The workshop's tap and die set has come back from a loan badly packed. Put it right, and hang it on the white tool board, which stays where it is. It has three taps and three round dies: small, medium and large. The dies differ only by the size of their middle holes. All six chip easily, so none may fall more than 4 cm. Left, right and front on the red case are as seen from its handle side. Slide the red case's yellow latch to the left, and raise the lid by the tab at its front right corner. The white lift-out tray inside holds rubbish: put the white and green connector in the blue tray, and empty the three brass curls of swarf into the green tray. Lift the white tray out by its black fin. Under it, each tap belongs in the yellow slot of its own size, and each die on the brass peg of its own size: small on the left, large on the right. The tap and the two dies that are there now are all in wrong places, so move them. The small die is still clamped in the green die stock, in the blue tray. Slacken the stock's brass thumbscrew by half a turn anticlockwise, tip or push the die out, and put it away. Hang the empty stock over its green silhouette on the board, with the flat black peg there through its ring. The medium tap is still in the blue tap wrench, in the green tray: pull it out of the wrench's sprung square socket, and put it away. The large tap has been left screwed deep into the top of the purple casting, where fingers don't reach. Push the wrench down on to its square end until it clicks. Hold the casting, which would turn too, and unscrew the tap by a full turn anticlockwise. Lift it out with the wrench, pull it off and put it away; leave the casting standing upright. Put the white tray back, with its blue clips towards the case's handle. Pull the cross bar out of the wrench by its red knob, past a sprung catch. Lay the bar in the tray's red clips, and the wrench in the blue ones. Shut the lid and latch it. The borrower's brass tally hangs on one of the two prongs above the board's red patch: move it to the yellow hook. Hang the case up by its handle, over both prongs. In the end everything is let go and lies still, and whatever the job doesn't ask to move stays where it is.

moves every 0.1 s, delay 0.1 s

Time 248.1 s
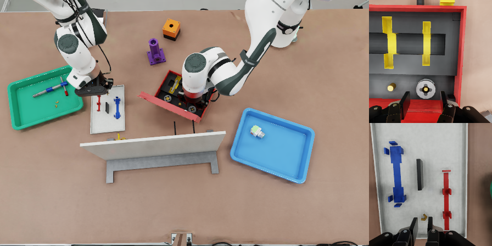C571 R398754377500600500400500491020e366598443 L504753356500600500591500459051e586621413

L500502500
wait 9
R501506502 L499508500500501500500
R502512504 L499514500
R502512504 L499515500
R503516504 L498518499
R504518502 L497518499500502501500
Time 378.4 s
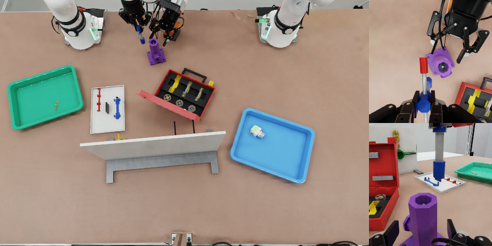C571 R458741435452530418413499550075e414629494 L446708428501600499598499483021e566622435

R495496491
R496496491e492498510
R496496490499498499500e492498511
R495496490
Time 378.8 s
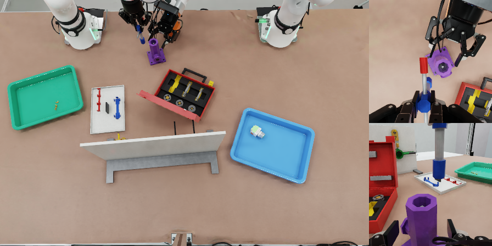C571 R457742432452530417413500550075e414629494 L446708428501600499598499483021e566622435

R494497491
R495498494
R496498496
R498497498
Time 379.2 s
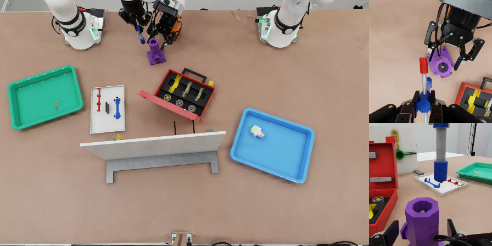C571 R456742430453530417413500550075e413628495 L447708428501600499598499483021e566622435

R498496499
R499496499
R499496499
R499497500499499500460
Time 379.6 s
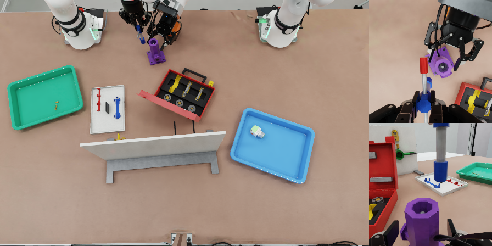C571 R456742430453530417413500549075e413628495 L447708428501600499598499483021e566622435

R498498500499500500460
R498499501500500500460
R499500500500500500460
R500500499500500500460
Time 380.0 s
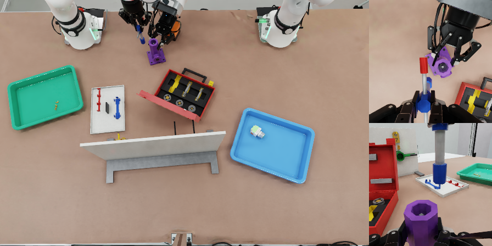C571 R456741430454529416413500549045e412628496 L447708428501600499598499483021e566622435

R500500499500501500460
R500500499500501500460
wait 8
L503501502500496500490
L508502504500491500490
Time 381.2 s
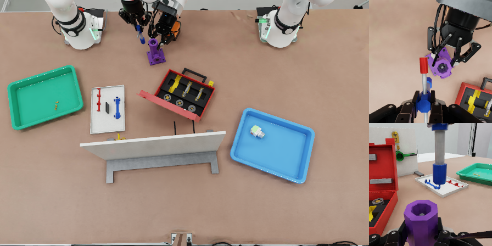C571 R456741430453529417413500549045e412628496 L447708428501600500599499483021e566621435

L514502506500483500490
L521502507499478500490
R501500502 L527499507498475500490
R501500502 L531496506498475499490
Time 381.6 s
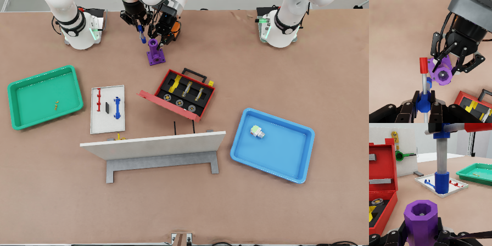C571 R455741430453529417413500549045e412628496 L448711431500600503600500502021e567620436

R501500502 L528494503497481499490
R501500502 L526494500497483499490
R501500502 L522496499497485500490
L519497499497487500490
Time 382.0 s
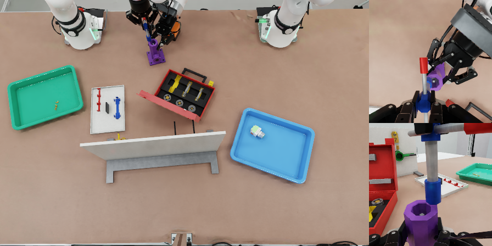C571 R456741430453529417413500549045e412628496 L454711434501600503598499521021e571616437

L515500497497491500490
L511501496497494500490
L508502495497496500490
L505503495497496500490
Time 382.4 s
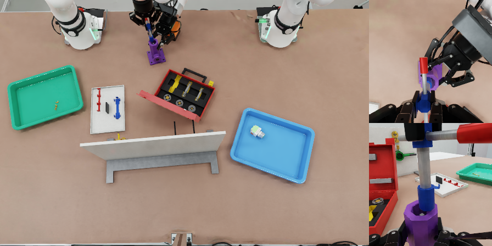C571 R456741430453529417413500549045e412628496 L456713434500600502596499527021e573614438

L505501495497497500490
L504500496497498500490
L504500496
L504499496
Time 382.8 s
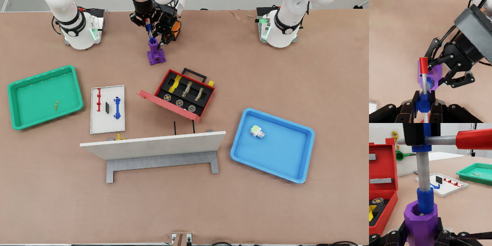C571 R456741430453529417413500549045e412628496 L456713434500600502596499529021e573614439

L504500496
L504500496
L504500496
L505499496
L504499497
L504499497
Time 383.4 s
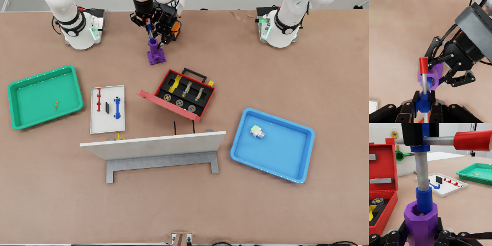C571 R456741430453529417413500549045e412628496 L457714433500600500595500530021e573614439

L501498499
L498496500
L498496501
L498496501
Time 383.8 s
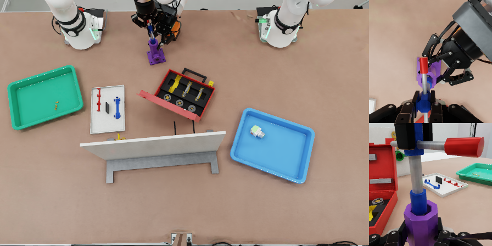C571 R456741430453529417413500549045e412628496 L457714433501600500595499530021e573613440

L498498501
hold
hold
hold
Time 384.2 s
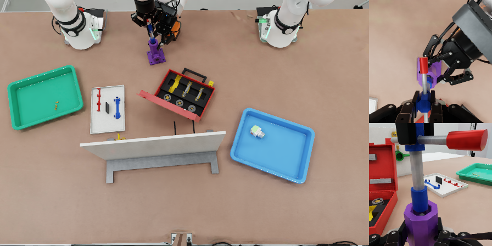C571 R456741430453529417413500549045e412628496 L457713433500600499596500530021e574613440

hold
L499502500
L499503500
L499505500
L499506500
L499508500
L499509500
L498510500
L497511500
L496511500
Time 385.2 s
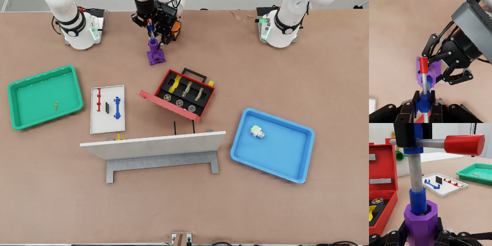C571 R456741430453529417413500549045e412628496 L458714433501600499596500530021e574613440

L496512500
L496514500
L496515500
L496516499
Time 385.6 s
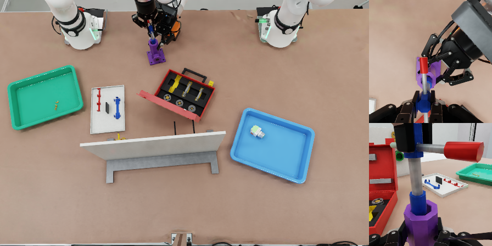C571 R456741430453529417413500549045e412628496 L458715433501600499596500529021e573613440

L496517499
L497517499
L497518499
L497518499
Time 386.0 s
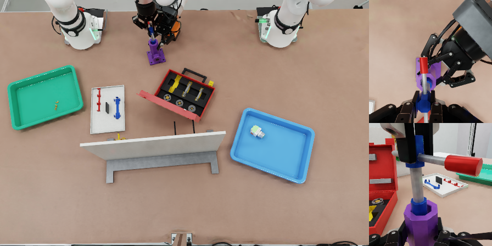C571 R456741430453529417413500549045e412628496 L458718434501600499596500529021e573614439

L497518499
L498518499
L498519499
L499518499
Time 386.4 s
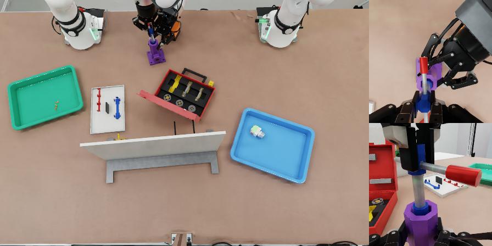C571 R456741430453529417413500549045e412628496 L457719433500600499596501529021e572614439

L499518499
L499518499
L499518499
L499518499
L499518499
L500518499
L500518499
L500513499
L500508499
L500504499
L500500499
L500500499502484499490
L500500499502468499490
L500500500502456499490
L500500501502451499490
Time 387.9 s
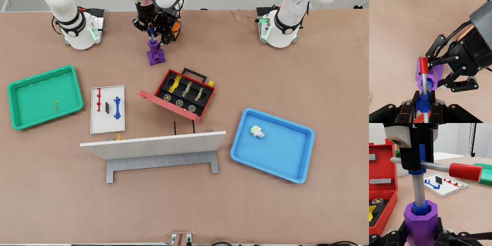C571 R456741430453529417413500549045e412628496 L457719433500600499586501552021e572614440

L501500500502449499490
L501500500502448499490
L501500500502448499490
L501500500502447499490
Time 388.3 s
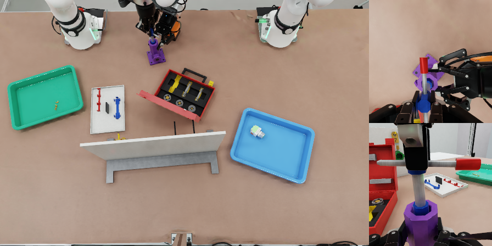C571 R456741430453529417413500549045e412628496 L457719433500600498547502588021e572614442

L501501501502447499490
L501501501502447499490
L501501501502447499490
L501501501503447499490
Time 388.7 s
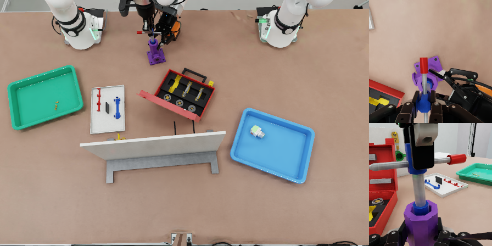C571 R456741430453529417413500549045e412628496 L457719433500600498494502600021e571613444

L501501501503447499490
L502501501503448499490
L501502501502448499490
L502502502502447499490
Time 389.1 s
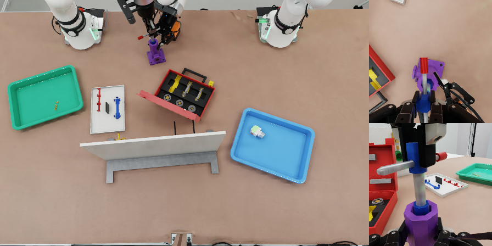C571 R456741430453529417413500549045e412628496 L456718433500600498443501582021e571613446

L502502503503447499490
L502502503503447499490
L501502503503447499490
L501503504503447499490
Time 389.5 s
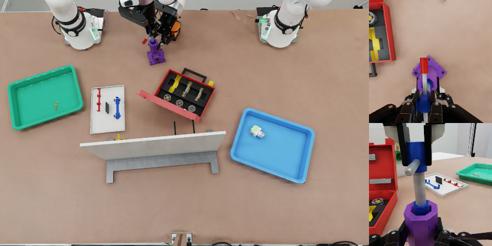C571 R456741430453529417413500549045e412628496 L457718432500600498408501540021e570613448

L501503504503447499490
L500503504503447500490
L500503504503447500490
L500503505503447500490
